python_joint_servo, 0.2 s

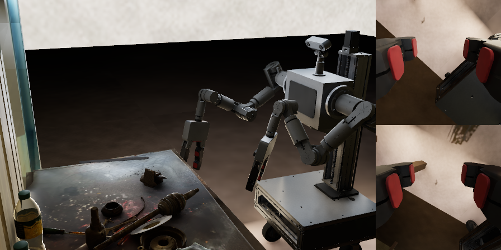R joints 153 -100 79 54 9 -102 -99, 678 -315 -185, 23 12 -97, -87 -43 -26, 106. L joints -118 -113 156 -103 -14 122 -32, 436 39 -146, 15 -17 -97, -76 -65 0, 106. Torso joints 323. Base. Camera 1360 1680 856, -30 -89 -34, -95 32 0
right.servo_j([2.668, -1.753, 1.375, 0.944, 0.150, -1.783, -1.725])
right.gripper.move(0.106)
left.servo_j([-2.056, -1.980, 2.729, -1.804, -0.244, 2.130, -0.553])
left.gripper.move(0.106)
torso.move(0.323)
base.move(0.000, 0.000, 0.000)

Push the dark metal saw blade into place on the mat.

right.servo_j([2.667, -1.753, 1.374, 0.941, 0.150, -1.771, -1.725])
left.servo_j([-2.048, -1.980, 2.729, -1.804, -0.237, 2.125, -0.550])
torso.move(0.342)
